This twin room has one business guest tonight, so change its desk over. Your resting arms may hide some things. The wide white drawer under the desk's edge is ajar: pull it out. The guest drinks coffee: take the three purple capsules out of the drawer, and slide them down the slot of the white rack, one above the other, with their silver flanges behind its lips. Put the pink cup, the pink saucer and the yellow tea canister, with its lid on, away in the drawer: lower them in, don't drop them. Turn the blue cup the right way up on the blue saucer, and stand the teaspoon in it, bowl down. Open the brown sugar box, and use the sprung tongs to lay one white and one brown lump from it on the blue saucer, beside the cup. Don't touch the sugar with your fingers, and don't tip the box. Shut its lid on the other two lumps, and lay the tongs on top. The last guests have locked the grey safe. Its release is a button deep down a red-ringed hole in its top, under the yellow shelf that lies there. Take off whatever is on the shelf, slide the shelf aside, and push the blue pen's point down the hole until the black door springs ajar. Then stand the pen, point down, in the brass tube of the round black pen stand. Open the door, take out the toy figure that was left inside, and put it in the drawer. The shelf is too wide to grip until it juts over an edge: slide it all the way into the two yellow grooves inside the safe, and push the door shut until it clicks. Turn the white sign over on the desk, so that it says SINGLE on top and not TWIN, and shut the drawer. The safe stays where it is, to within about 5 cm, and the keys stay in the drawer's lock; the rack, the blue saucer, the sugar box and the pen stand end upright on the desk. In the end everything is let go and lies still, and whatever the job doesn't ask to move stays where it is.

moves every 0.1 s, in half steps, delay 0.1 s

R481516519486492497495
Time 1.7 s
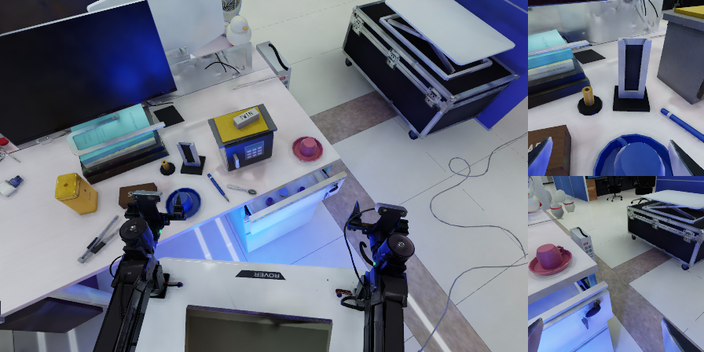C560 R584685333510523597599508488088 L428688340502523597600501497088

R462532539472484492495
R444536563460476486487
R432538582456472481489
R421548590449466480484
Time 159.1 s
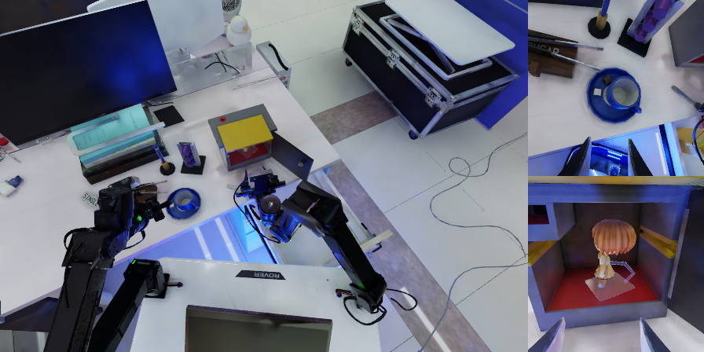C560 R495701372473501596596501527055 L429674323504576565591471529028

L504502500
hold
hold
hold
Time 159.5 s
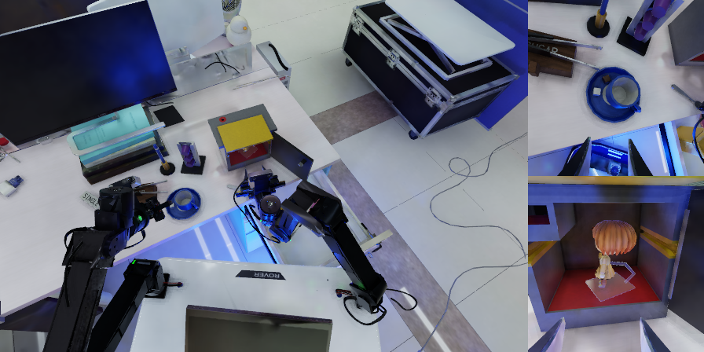C560 R495701372473501596596501527055 L429674323504576565591471528028

hold
R492502523502500501495
R483506545503498499495
R475514568503496499489
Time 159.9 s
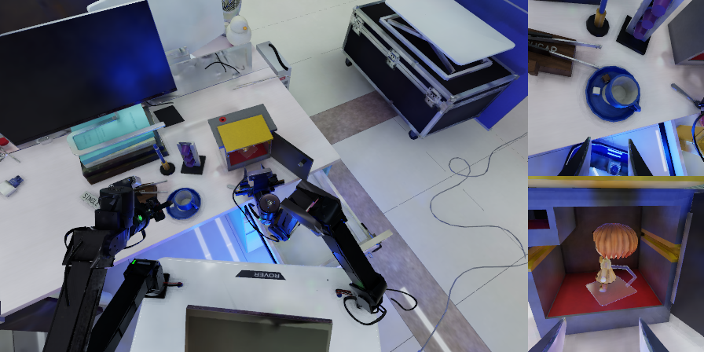C560 R494701375473499596596501527052 L429674323505577564591471528028

R470520579501494498492
R472516571499496497495
R477510560
R482508547
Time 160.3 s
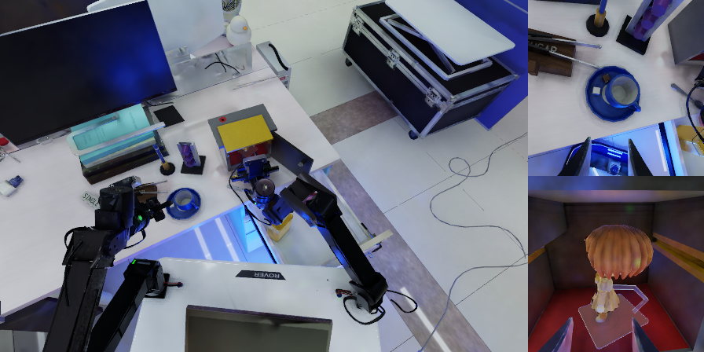C560 R489702389472497596596501528043 L429674323505577564591471528028

R484508539
R489508533
R491506529
R493506517498498499465
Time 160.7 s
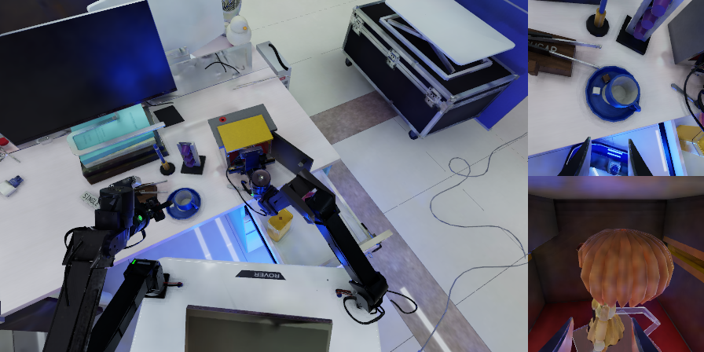C560 R486703396471497596596501529042 L429674323505577564591471528028

R497506505498498499465
R499504502498500499479
hold
hold
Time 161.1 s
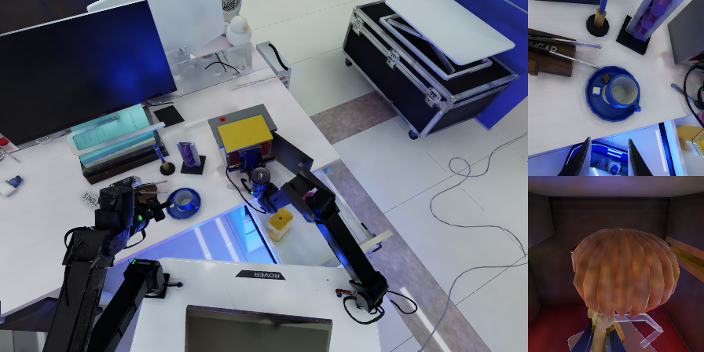C560 R486703398471498596596501529008 L429674323505577564591471528028

hold
hold
hold
hold
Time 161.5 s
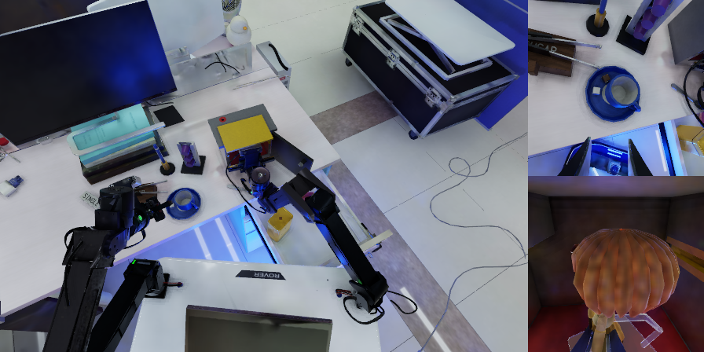C560 R486703398471498596596501529007 L429674323505577564591471528028

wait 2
R508496477
R514492456
R519492429
R523492413
R530490400496500500500
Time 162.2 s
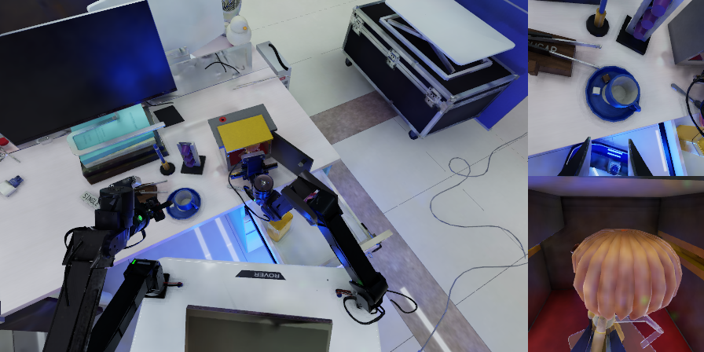C560 R489703388470500596596500530008 L429674323505577564591471528028

R533490395491502500500
R535488387480504496500
R536486381471506496500
R535482378466506496500
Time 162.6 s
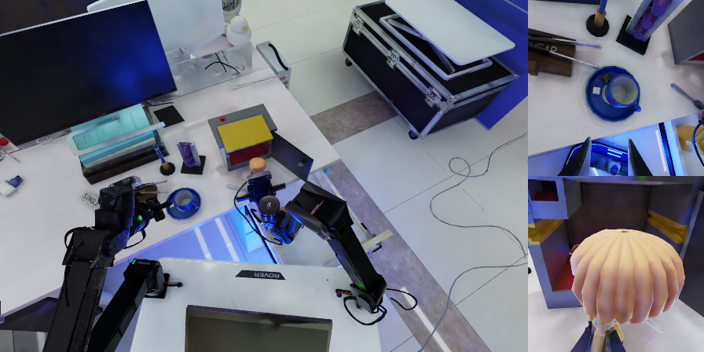C560 R495703366471513595595498530008 L429674323505577564591471528028

R539492374461506493500
R550508379454508489500
R557518388447508488500
R587542417437508483500
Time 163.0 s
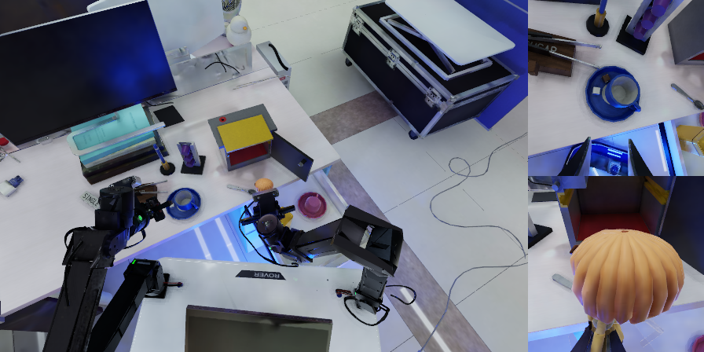C560 R502701342473539588596500529008 L429674323505577564591471528028

R609558442427508480500
R625562451424506478500
R625556446423502480500
R624552445424500481500
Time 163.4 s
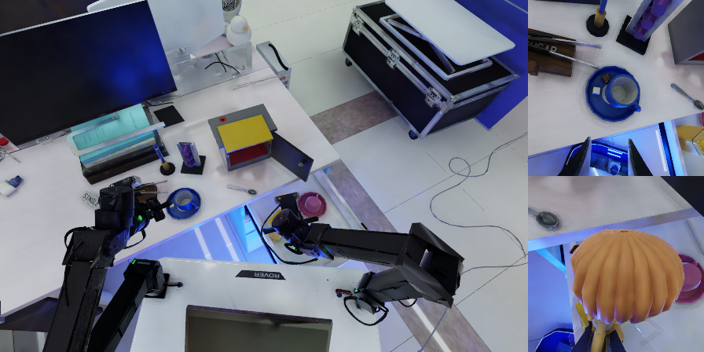C560 R523710331484577562597500524007 L429674323505577564591471528028

R620554443423498480500
R597570449423496480500
R577588457422496481500
R553606464425496483500
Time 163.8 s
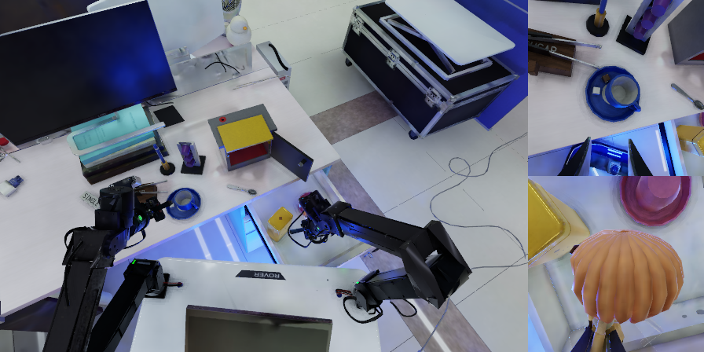C560 R545722322498599516598499521007 L429674323505577564591471528028

R536612474431496486500
R518598482455496492500
R511578488475498496500
R503560495491498500500
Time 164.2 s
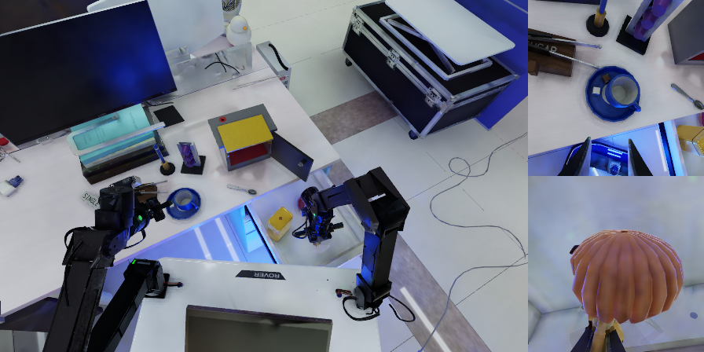C560 R551742318507597478598498522007 L429674323505577564591471528028

R500552500
R498530499
R498510499
hold
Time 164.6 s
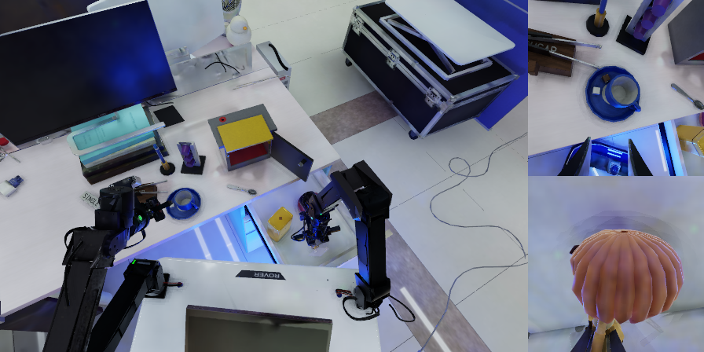C560 R552750318507597476598499522007 L429674323505577564591471528028

R500500496
R501500494
R501500494
R502500496
hold
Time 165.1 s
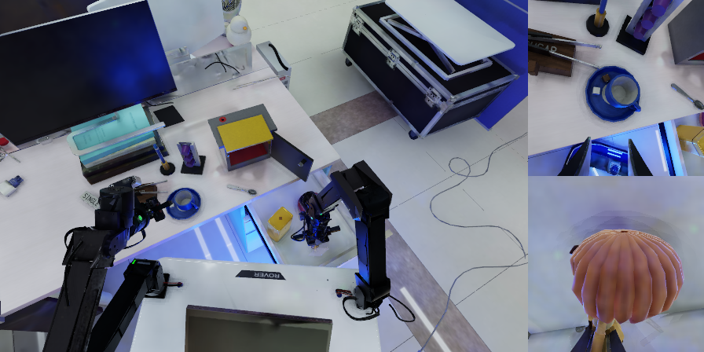C560 R551750318506597476598499522007 L429674323505577564591471528028

hold
hold
hold
R501500498498500499522
R501500498498500499522
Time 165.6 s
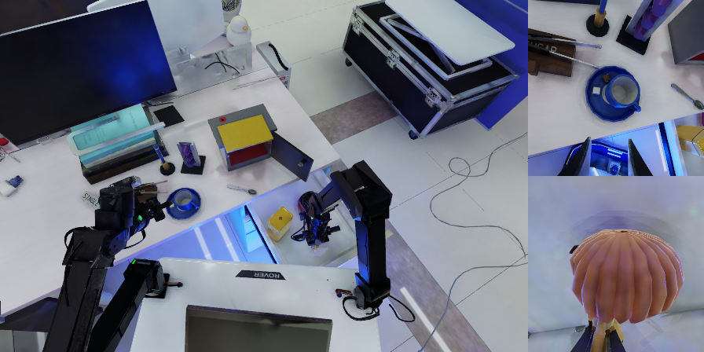C560 R552750318506597475597499522012 L429674323505577564591471528028

R499476506500500500513
R498450512
R482422529514492499500
R472410537527484496500
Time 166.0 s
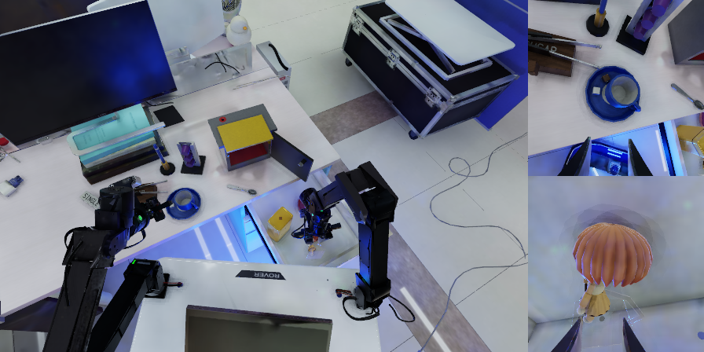C560 R551744320506597476597499523028 L429674323505577564591471528028

R454406548547472493500
R447406558562464490500
R439404565569460489500
R438402571574462489500
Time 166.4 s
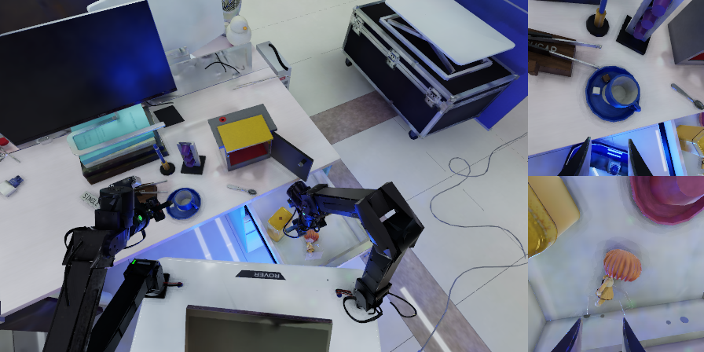C560 R541726328511599508590486541028 L429674323505577564591471528028

R434402574575462490500
R430400576576462493500
R428402577576462493500
R424402580578460494500
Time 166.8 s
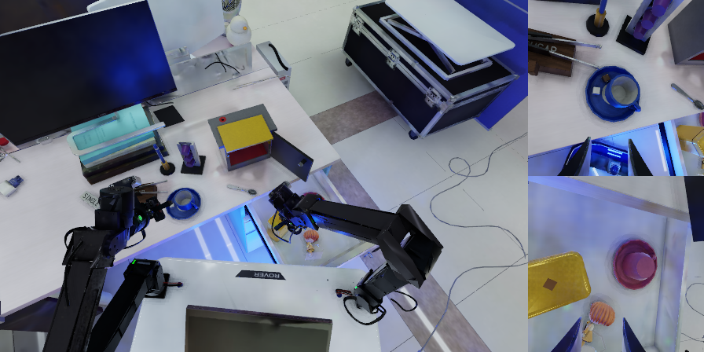C560 R529710339508585553576460552028 L429674323505577564591471528028

R419402582578460494500
R413400583580460494500
R410400581580460494500
R411400580580460494500
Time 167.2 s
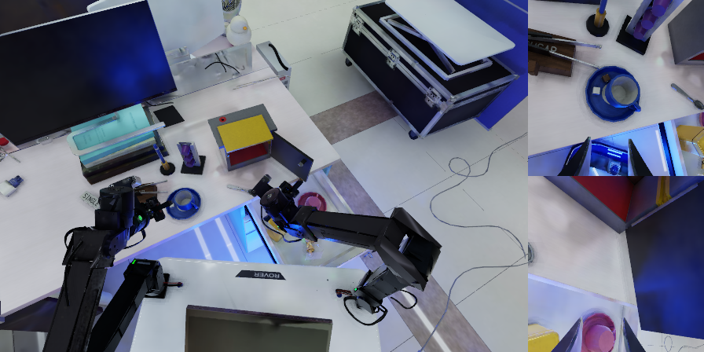C560 R514696353492553585558434547028 L429674323505577564591471528028

R418396570576462497500
R428396559573462498500
R445412541559470499500
R458426528546476502500
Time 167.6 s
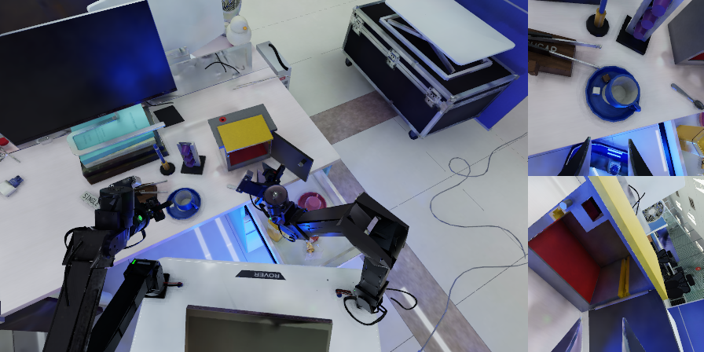C560 R500684365470516594544415528028 L429674323505577564591471528028

R477448513529488506500
R491466504515496506500
R496474503508500506500
R498478504505500507500
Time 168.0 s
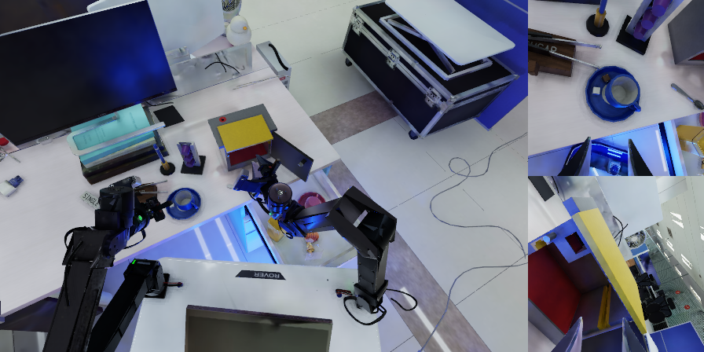C560 R496679367463504593541411520028 L429674323505577564591471528028

R499480502505500507500
R497480501505500507500
R497482501503500506500
R499488502
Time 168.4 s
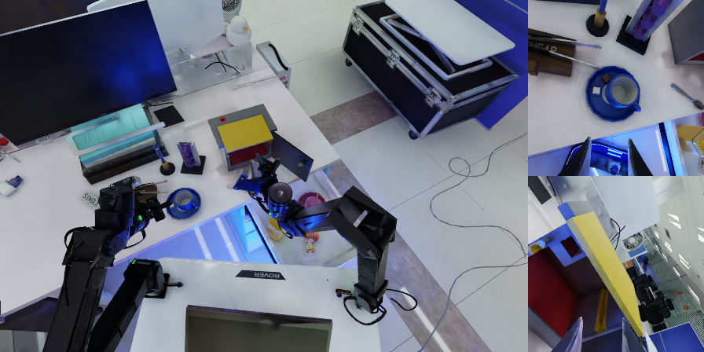C560 R496677367463502593542411518028 L429674323505577564591471528028

R502494501
R500496500
R500496500
hold
hold
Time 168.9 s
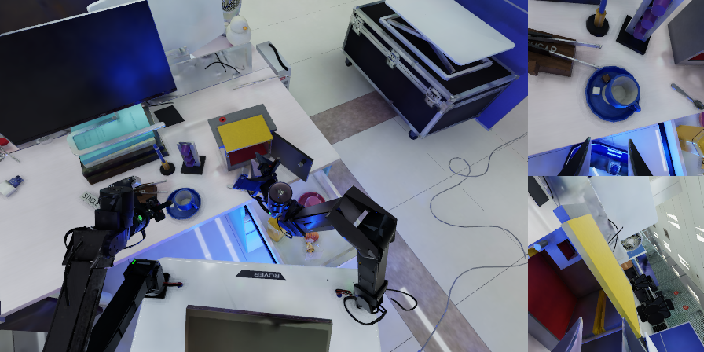C560 R496676367463501593543412518028 L429674323505577564591471528028

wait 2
R498500508507500483500
R493498517515500467500
R488502527521502448500
R485508533524502433500
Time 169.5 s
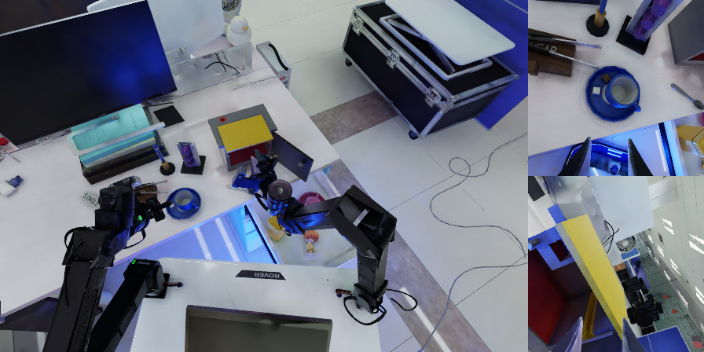C560 R495674370463499593533406512028 L429674323505577564591471528028

R485510537519500442500
R483512541513500455500
R481514540507498474500
R481514540500498487500
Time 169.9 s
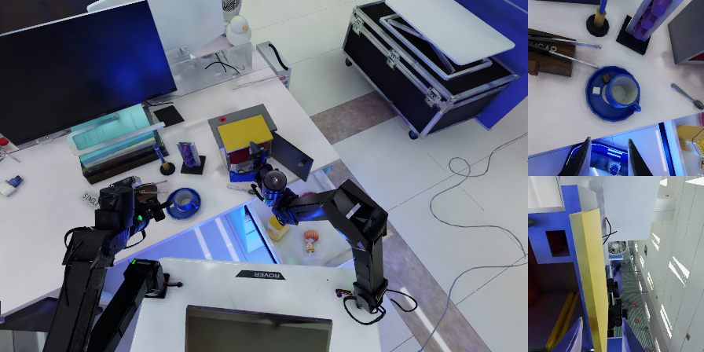C560 R493674377464498593505400500028 L429674323505577564591471528028

R487514525497498494472
R494512508498498495472
R497512501499498497486
R498504499501500498495
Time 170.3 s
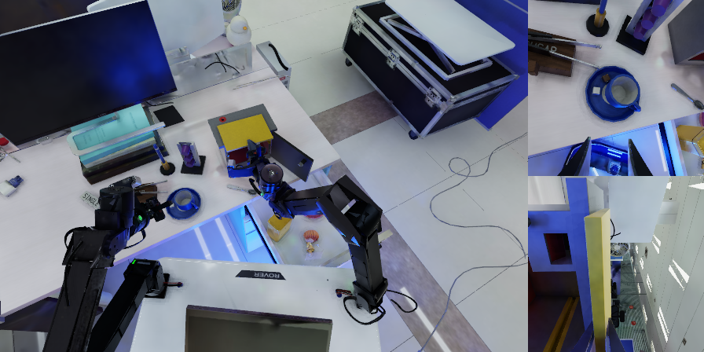C560 R491676382463500593501400500007 L429674323505577564591471528028

R498502499501500498495
R498502499500500500495
hold
hold
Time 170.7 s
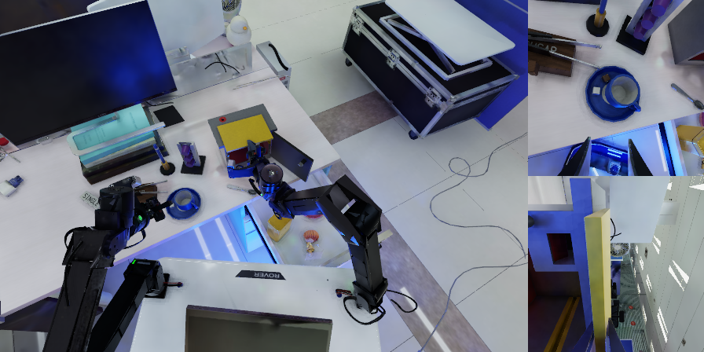C560 R491676382463500593500400500007 L429674323505577564591471528028

R508494480
R518488457
R533490434500498500495
R542490420
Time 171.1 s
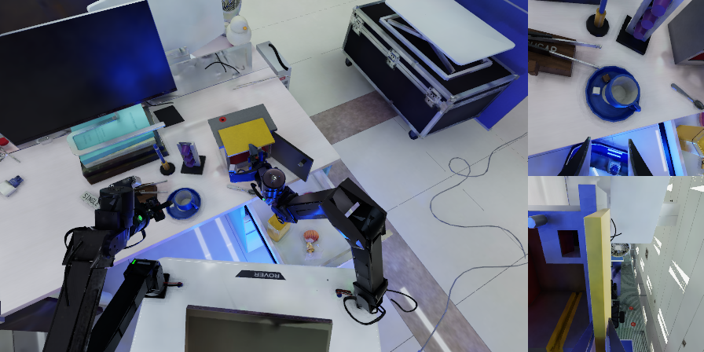C560 R493676376462501593499400501007 L429674323505577564591471528028

R546492416502498501495
R546494416
R535528442
R522558466
